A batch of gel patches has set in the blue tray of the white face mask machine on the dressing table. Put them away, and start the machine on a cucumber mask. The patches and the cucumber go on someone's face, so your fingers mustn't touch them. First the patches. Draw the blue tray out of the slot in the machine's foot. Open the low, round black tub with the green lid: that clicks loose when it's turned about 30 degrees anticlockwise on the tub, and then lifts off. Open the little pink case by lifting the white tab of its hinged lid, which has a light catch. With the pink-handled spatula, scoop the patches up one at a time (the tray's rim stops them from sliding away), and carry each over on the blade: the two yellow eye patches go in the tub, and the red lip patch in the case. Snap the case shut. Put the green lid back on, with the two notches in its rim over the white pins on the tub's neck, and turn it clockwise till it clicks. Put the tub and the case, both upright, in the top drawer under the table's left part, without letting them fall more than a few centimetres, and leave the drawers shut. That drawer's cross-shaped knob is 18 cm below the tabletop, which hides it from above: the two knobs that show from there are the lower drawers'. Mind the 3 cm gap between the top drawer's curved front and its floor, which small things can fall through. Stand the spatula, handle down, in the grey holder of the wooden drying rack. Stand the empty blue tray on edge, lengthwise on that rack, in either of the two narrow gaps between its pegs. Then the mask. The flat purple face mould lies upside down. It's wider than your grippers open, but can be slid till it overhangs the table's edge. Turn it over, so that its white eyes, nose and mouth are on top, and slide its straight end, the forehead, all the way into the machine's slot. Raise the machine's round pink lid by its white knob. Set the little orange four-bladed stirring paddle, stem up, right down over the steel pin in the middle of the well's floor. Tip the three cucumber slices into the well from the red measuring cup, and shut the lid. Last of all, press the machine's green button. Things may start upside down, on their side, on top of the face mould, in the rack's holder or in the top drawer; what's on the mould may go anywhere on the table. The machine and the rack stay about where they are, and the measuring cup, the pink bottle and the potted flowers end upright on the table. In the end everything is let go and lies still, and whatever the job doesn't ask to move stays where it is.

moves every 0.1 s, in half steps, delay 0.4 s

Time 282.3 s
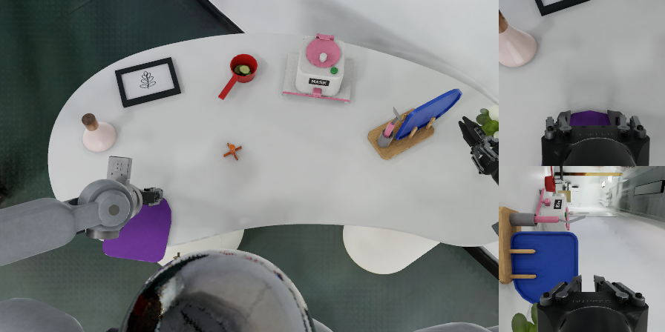C568 R617743377451498587501400498019e636668263 L440786351503590544599502490062e363680280

L502468500
L503472506
L503486508
hold
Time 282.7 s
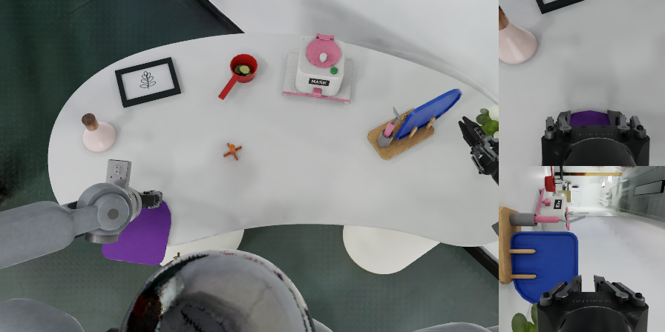C568 R617743377451498587501400498019e636668263 L440786349502590544599502489062e362679279

hold
L512484517500504486500
L522470531498508472500
L516460546498508468500
